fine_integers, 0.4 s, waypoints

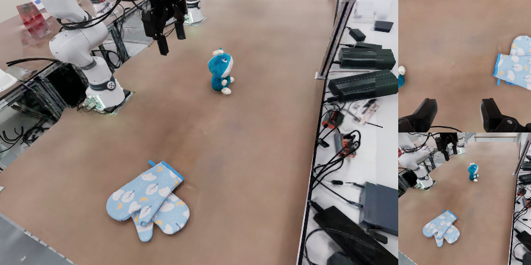R 537 -103 439, 3 0 -100, -12 -99 -1, 58. Camera 878 -598 740, -34 56 -75, 90 41 -11
53700,-10300,43895,-31293,1832,-492,5811

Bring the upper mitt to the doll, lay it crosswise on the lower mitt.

54432,-24401,34277,-30319,9350,-1002,5812
